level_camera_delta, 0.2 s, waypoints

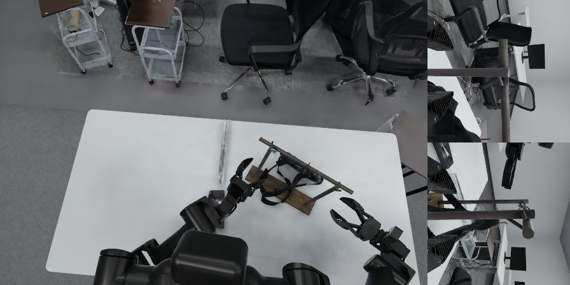R 491 1143 197, -72 7 69, 69 0 73, 58. L 182 1095 340, 60 25 76, 79 1 -62, 58. Camera 1404, 1 93 37, 100 -1 0

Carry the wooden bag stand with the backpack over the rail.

R486503514500500500500 L514505516500500500499
